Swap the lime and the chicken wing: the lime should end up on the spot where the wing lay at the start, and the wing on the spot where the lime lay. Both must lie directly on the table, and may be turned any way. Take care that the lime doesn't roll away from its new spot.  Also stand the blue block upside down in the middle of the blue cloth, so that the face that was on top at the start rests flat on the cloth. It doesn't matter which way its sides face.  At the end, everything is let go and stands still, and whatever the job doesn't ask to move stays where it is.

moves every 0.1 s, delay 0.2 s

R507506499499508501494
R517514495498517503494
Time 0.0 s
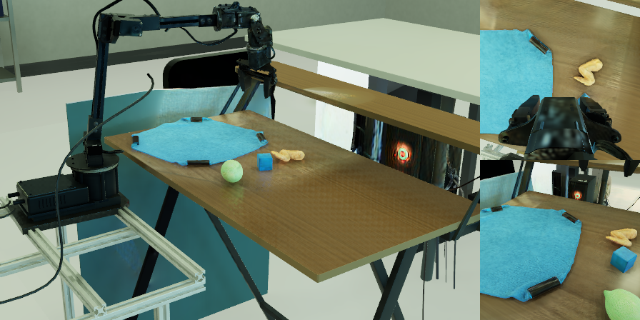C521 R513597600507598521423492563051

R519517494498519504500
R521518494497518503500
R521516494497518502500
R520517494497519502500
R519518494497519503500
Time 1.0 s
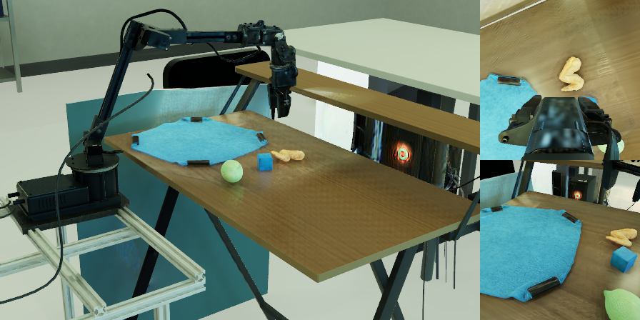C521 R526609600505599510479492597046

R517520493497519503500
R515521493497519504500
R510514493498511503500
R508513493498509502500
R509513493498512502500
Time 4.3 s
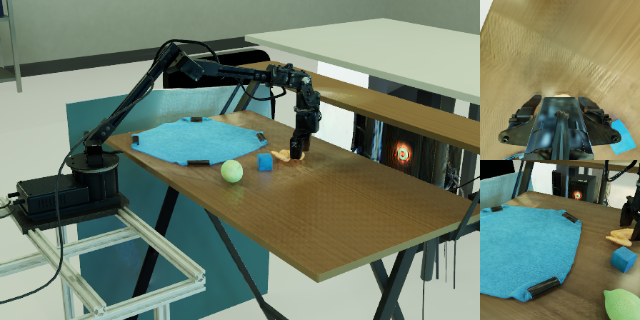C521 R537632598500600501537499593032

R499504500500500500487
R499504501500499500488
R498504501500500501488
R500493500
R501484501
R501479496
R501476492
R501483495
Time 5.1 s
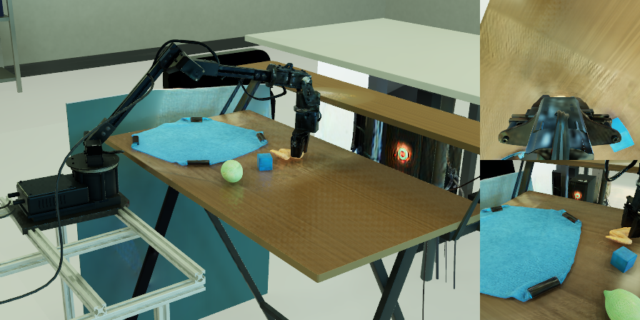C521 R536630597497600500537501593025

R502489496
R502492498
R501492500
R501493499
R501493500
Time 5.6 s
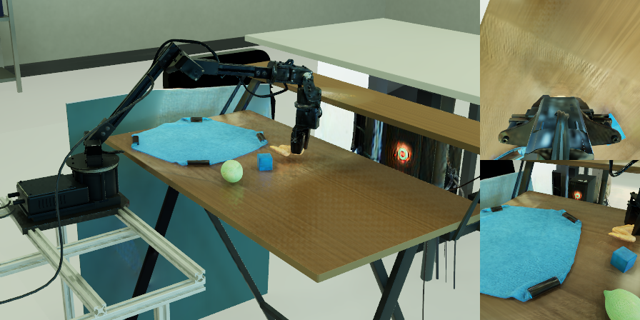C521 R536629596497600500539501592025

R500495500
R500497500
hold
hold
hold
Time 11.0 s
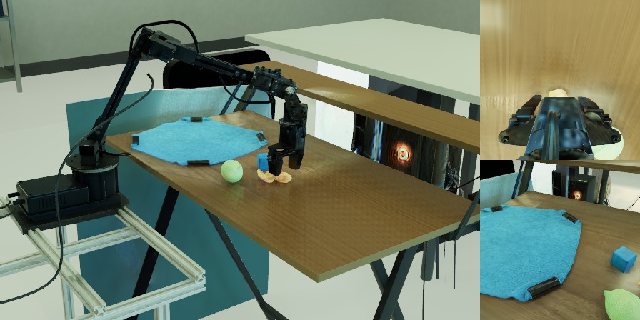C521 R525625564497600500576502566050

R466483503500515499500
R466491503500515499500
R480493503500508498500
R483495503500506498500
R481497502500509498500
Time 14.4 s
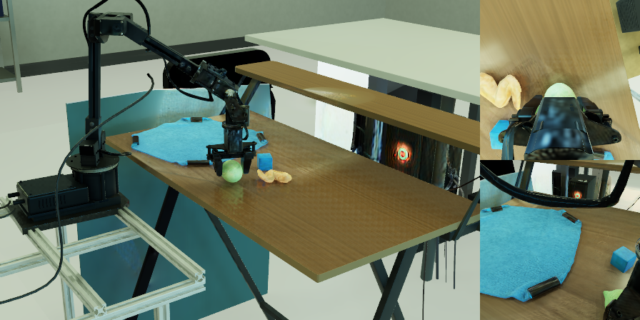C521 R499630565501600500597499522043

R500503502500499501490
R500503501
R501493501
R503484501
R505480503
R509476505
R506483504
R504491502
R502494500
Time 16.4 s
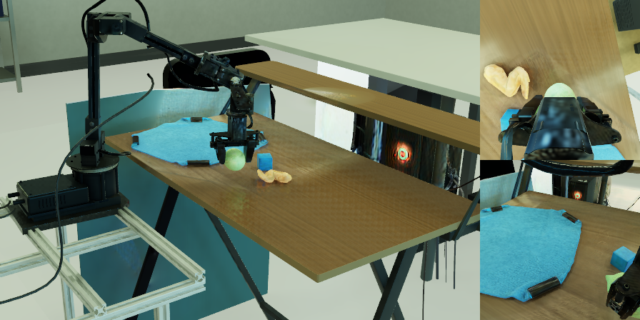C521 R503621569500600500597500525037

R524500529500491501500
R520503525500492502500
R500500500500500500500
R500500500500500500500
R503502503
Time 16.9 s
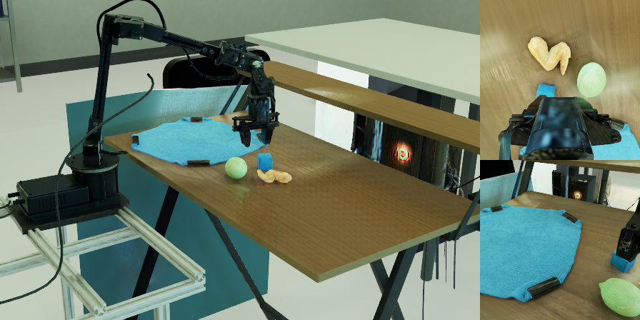C521 R511619579500600500594499535033

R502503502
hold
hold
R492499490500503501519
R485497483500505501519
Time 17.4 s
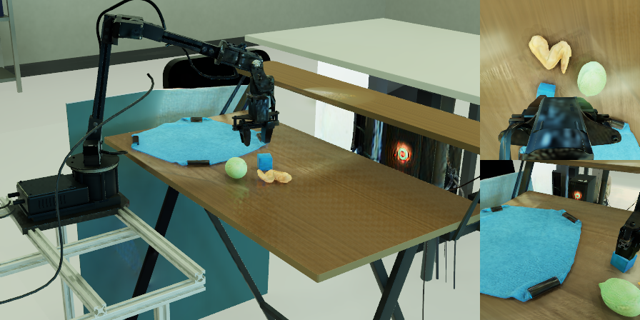C521 R512618578501600500594499534033

R483498483500505501510
R486498485500505501500
R488503489500504501500
R489507491500503501500
R490508492500503501500
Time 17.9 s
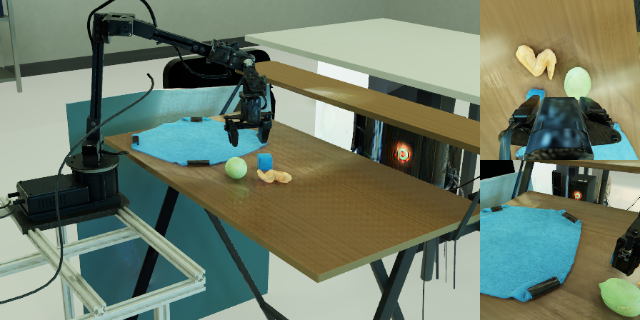C521 R506617573500600500596500529051

R492507493500503501500
R493506494500503500500
R494505495500503500500
R494506494500503500500
R494506494500503500500
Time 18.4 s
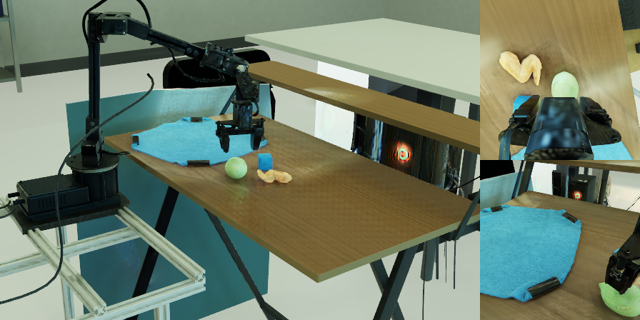C521 R503620571498600500597502525051

R496504496
R497503498
R498502498
R498503498
R499502498
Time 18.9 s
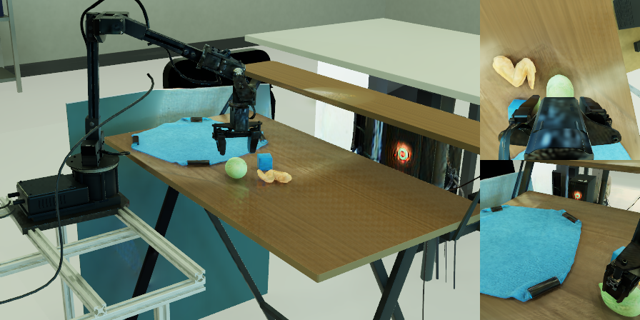C521 R501620570498600500597502523051

R498503498
R499502499
hold
hold
hold
R500512503500502500500
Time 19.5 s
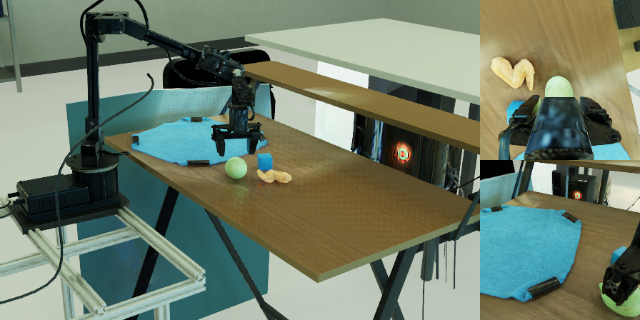C521 R501621569498600500597502523051

R500525505499503500500
R498527504
R498525502
R499517501
R498512501
R499506502500500501481
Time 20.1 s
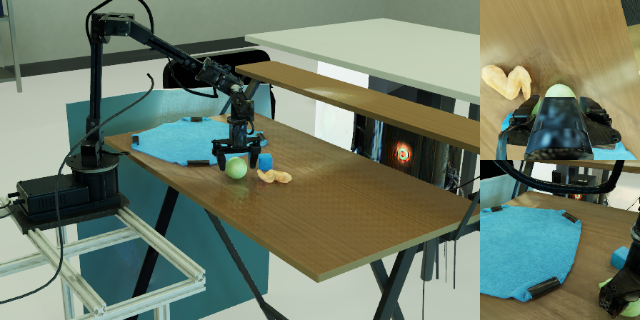C521 R502630569501600500598499518051

R499503502500500501481
R499503502500499501489
R499503502500499501490
R499502501500499501490
R501493501
R503484501
R506479504
R509476508
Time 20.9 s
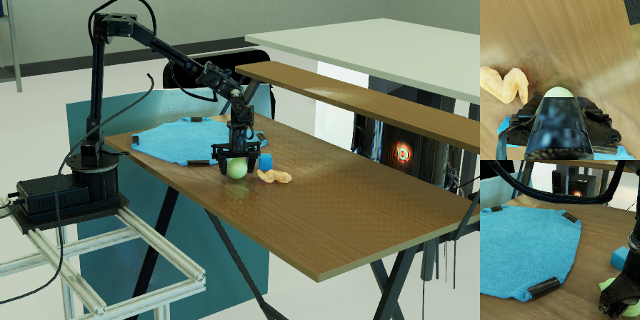C521 R500631569497600500598503517043

R507483506
R504491503
R502495501
R502495500
R501495501
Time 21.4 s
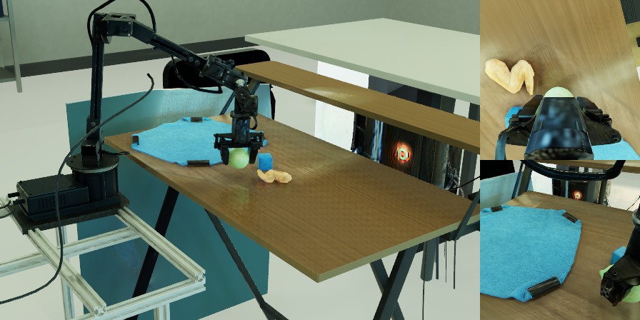C521 R502626571497600500598503518043

R502495501
R502496500
R501497501
hold
hold
hold
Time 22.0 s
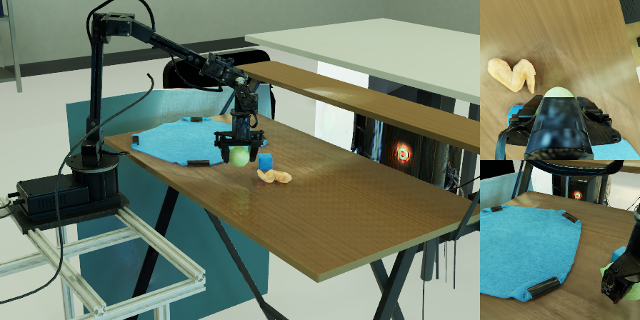C521 R503625571498600500598502518043

hold
R509496509500497500490
R518492517500494500490
R524494524500492500490
R525500527500491501490
R519503522500493502490
R519504521500492502490
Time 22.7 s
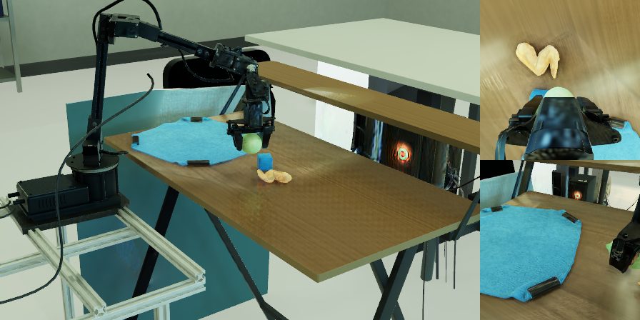C521 R512620579501600500596499527043

R523504523500491501490
R520505520500493501490
R519508522499492502490
R521510523499491501490
R518511520500492501490
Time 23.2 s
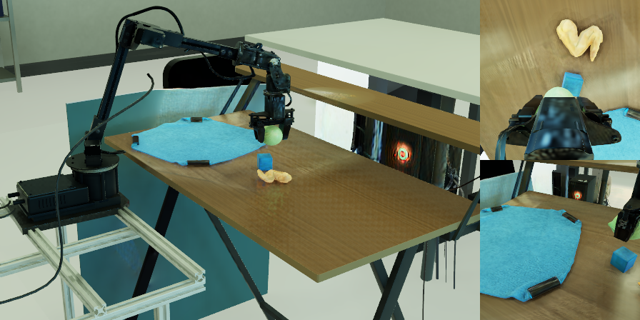C521 R522620589501600501593499537043

R513517514500493502490
R510519510500494501490
R508519507499494501490
R507516506499495501490
R505511505500497500490
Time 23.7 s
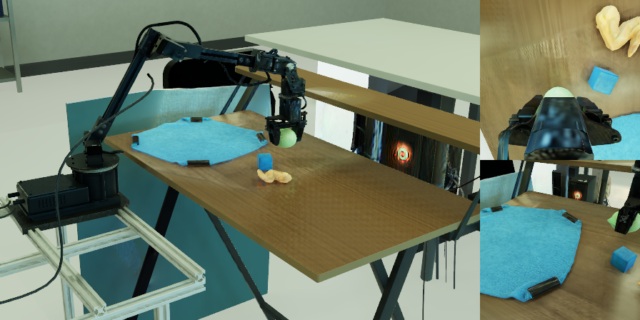C521 R529625596499600500588501547043

R501512502
R500511501
R499512500
R499513499
R497514499
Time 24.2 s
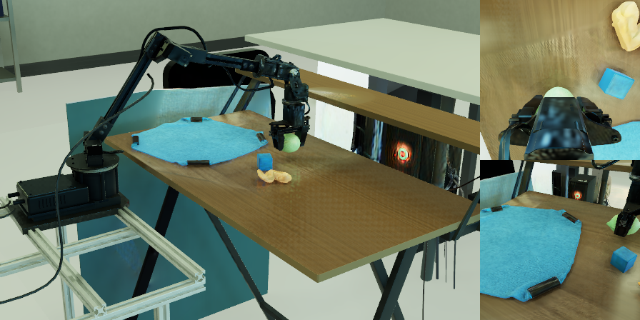C521 R531628598501600501588499548043

R497514499
R498510499
R498508499
R498507499
R498507499
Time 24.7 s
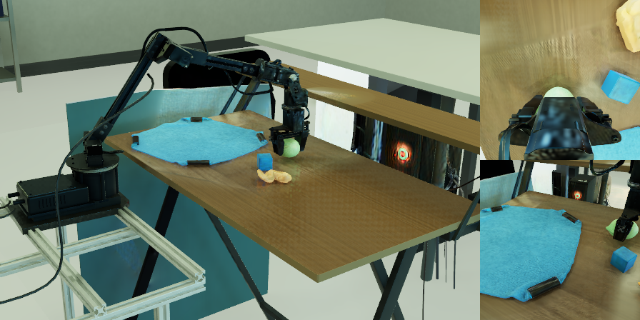C521 R531630597501600501588499548043

R498507500
R498507499
R499504499
hold
R499503501
hold
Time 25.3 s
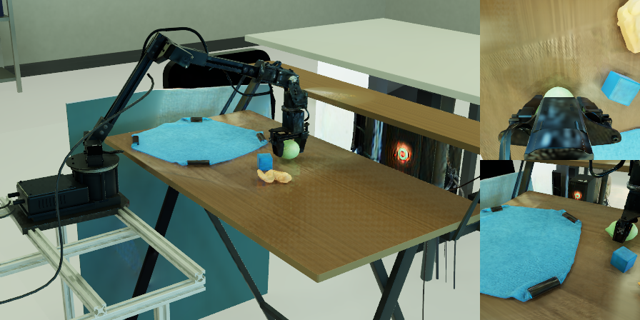C521 R530631597501600501587499549043

R500501500500499501514
R500502499500500501510
R499501500500500501507
hold
hold
hold
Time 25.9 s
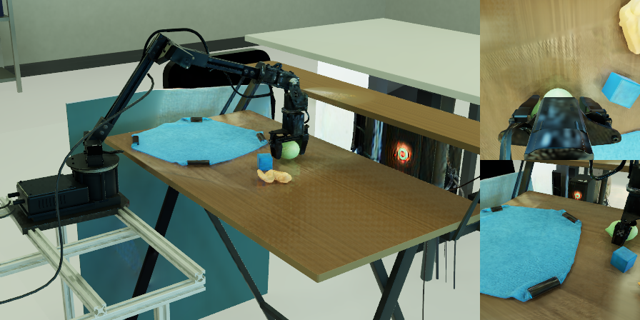C521 R530632597500600500587500550051

R502487501
R503475500
R503467501
R503465502
R501471487500497497495
R499477473501494497495
R500485479501497498500
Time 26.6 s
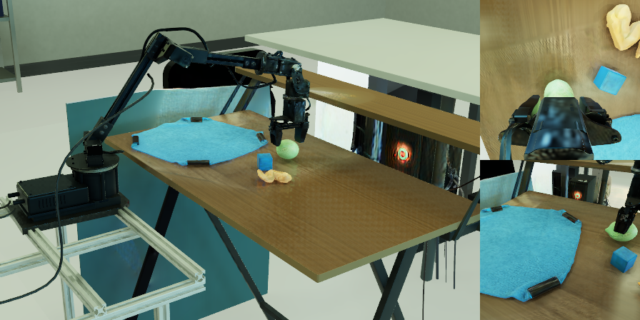C521 R530622597498600500585502553049

R500493473500498500500
R498495465500493501500
R497496474500496500500
R498496471500498499500
R497497466500494500500
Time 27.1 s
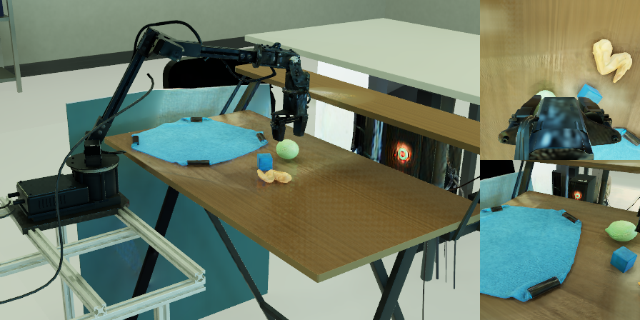C521 R529618584498600500578501562046

R498497476500496500500
R499499473500498498500
R498502472500495498500
R498502475500496499500
R500500482
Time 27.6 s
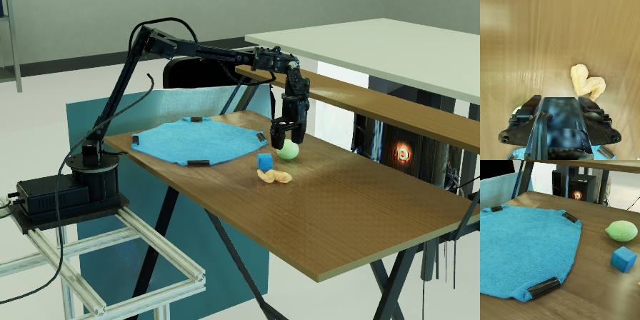C521 R527619572498600500571501571046

R499503488500499499500
R500507491
R499509492500499500500
R500507492500498500500
R499506493
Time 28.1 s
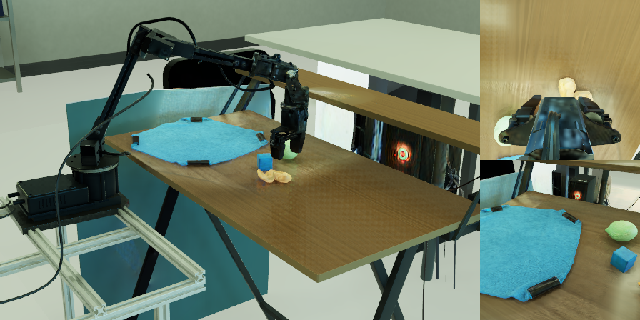C521 R527622567498600500569501573046

R500506494
R499506494500499500500
R500506494
R500504495
R500502496
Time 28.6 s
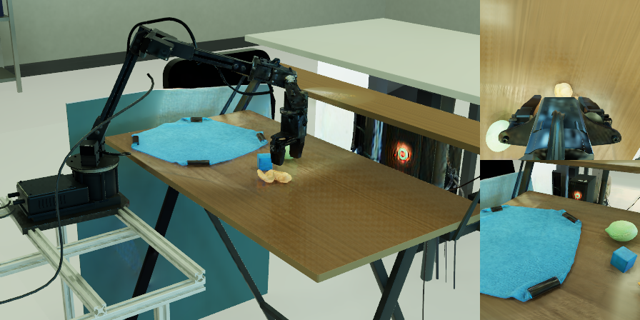C521 R527624565499600500566500575046

R500501497
R500500498
R501501498
hold
hold
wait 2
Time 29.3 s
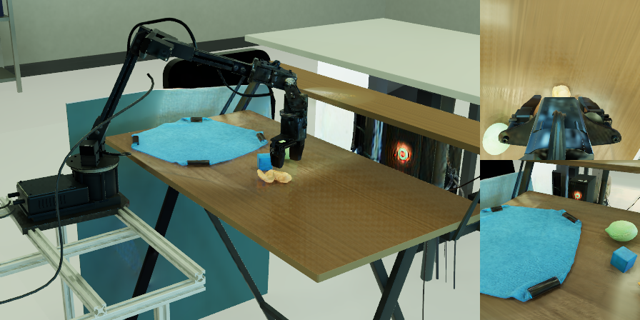C521 R527624565500600500567500574046

hold
R500509503
R500519507
R498521505
R498519502
R499514500
R499509500
R499505501500500500466
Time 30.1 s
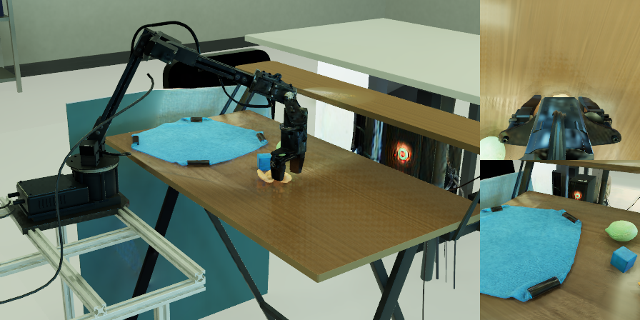C521 R527632564500600500567500574046

R499501501500500500466
R499500502500500500480
R499501501500500500486
R499501501500500500487
R500499501500500500487
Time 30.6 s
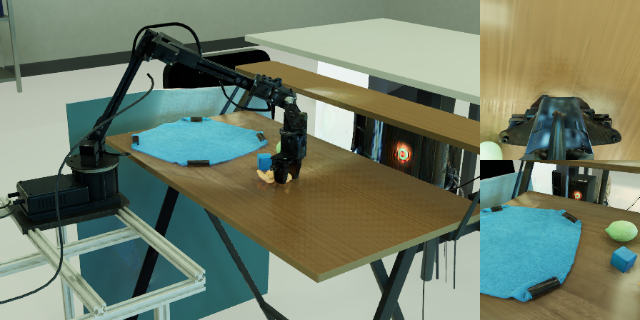C521 R527633564500600500567500574027

R501490501
R502481500
R496479499
R494478499
R495484499
R498492500
R498497501
R498498501
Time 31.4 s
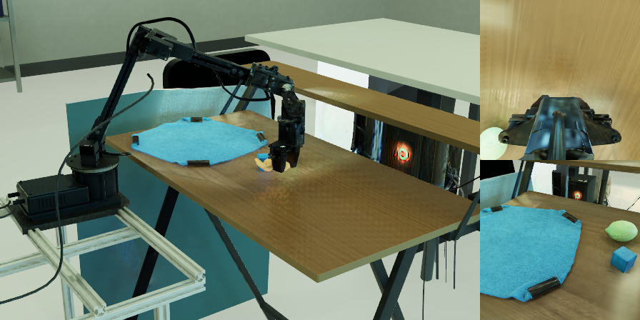C521 R526627564501600500567500574026

R498498500
R498498500
hold
hold
hold
hold
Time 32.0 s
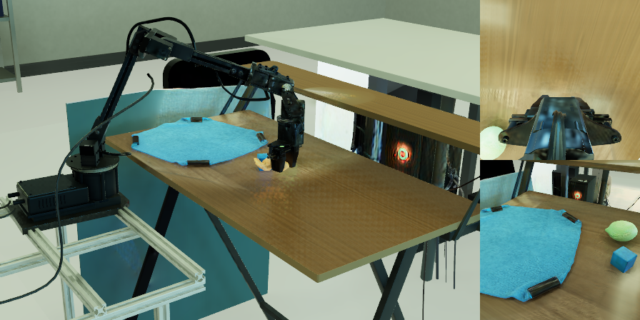C521 R525627564500600500567500574026

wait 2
R487497498
R473493495
R467494495
R469497496
R477499496
R485505497
R489511497
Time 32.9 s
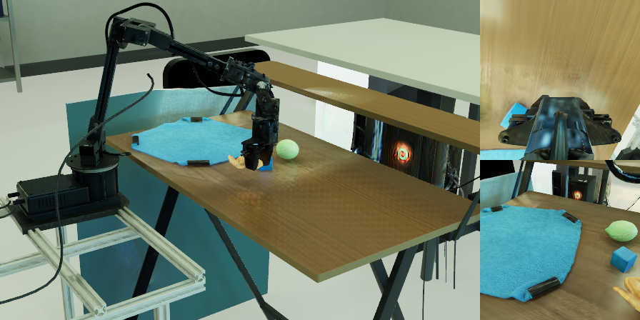C521 R510626564497600500566502575026

R489512498
R492509498
R497508498
R500508499
R501508499
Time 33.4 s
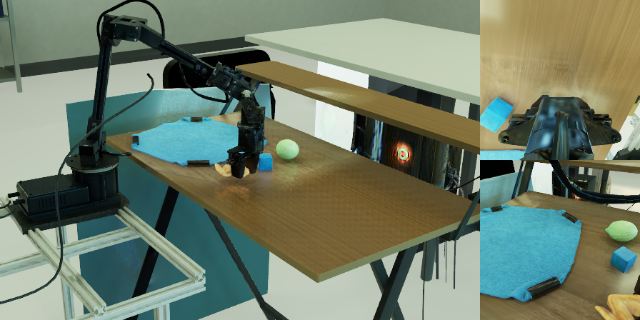C521 R505630563497600500566502575026

R500509499
R500509499
R500509499
R501506499
R501504499
